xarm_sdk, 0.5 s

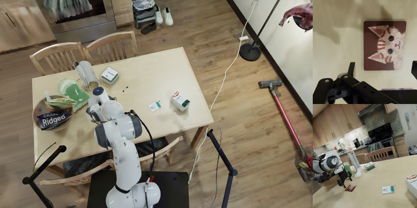R 590 246 58, 0 1 -100, 98 17 0, 88. Camera -102 -100 1589, 46 0 -89, 0 -100 1
arm.set_servo_cartesian([589.9, 246.0, 58.1, 179.9, -0.7, 100.0])
arm.set_gripper_position(845)

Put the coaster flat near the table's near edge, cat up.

arm.set_servo_cartesian([602.5, 261.9, 50.7, 179.6, 0.5, 98.6])
arm.set_gripper_position(847)
